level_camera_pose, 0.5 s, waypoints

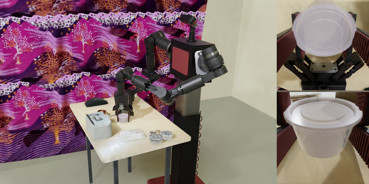R -108 865 1778, -8 27 -96, -100 0 9, 68. L -107 842 1792, 3 94 35, -100 0 9, 72. Camera 880, 0 34 94, 100 0 0
R473716695492527404400500509068 L473711698503594535400500509072

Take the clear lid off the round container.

R473716694492526404400500508065 L473706698503594535400500509069
